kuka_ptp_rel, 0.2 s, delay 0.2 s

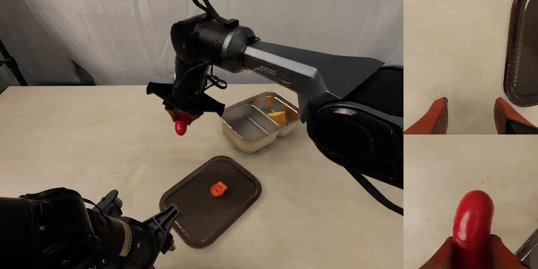R joints 41 131 -121 0 66 54, 412 43 131, 26 17 -95, -21 -95 -23, 27. L joints -55 83 -28 -1 20 -98, 139 80 50, 20 -26 -95, 63 -70 33, 39. Camera 6 -1 476, 71 0 -71, -1 -100 -1

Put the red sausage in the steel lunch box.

R: PTP_REL {A1 -5.97, A2 -0.73, A3 1.62, A4 0.64, A5 0.22, A6 -12.52}
R: GRIP(16.1)
L: GRIP(38.1)
